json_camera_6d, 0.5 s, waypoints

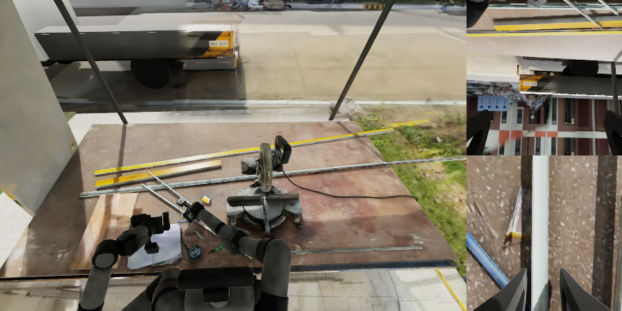R -268 363 1247, -39 41 83, 54 -63 56, 25. L -313 243 828, -4 -18 98, -100 9 -3, 89. Camera 1187, -1 -68 -73
{"right": {"position": [-0.268, 0.363, 1.247], "rotation": [-0.746, -0.666, -0.020, 0.543, -0.626, 0.560], "gripper": 0.025}, "left": {"position": [-0.313, 0.243, 0.828], "rotation": [0.083, 0.980, 0.183, -0.996, 0.090, -0.029], "gripper": 0.089}}

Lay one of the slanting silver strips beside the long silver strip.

{"right": {"position": [-0.276, 0.366, 1.254], "rotation": [-0.746, -0.666, -0.027, 0.536, -0.624, 0.568], "gripper": 0.025}, "left": {"position": [-0.313, 0.243, 0.828], "rotation": [0.083, 0.980, 0.183, -0.996, 0.090, -0.029], "gripper": 0.089}}
